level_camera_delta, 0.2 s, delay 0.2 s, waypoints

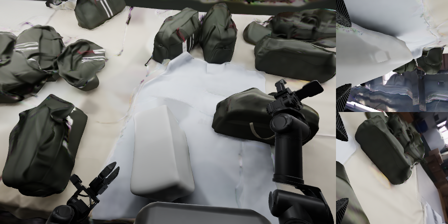R 605 638 474, 68 42 60, 52 30 -80, 95. L -238 838 179, 60 9 79, 10 -99 4, 95. Camera 957, 0 87 49, 100 0 0

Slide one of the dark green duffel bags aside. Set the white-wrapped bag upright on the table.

R473497502492507506500 L500500500
